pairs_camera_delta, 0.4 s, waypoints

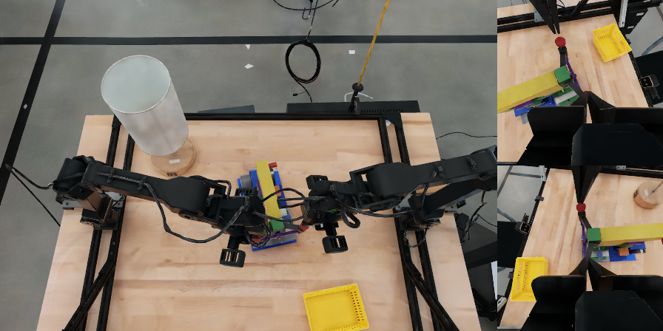R 141 139 839, -49 44 75, -17 -90 41, 0. L 16 169 837, 52 44 73, -20 90 -40, 0. Camera 1049, -1 -40 -92

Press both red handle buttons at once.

R: position x=+1 y=+4 z=+9 rotation rx=+0.0 ry=-0.1 rz=-0.3 | L: position x=+0 y=+0 z=+0
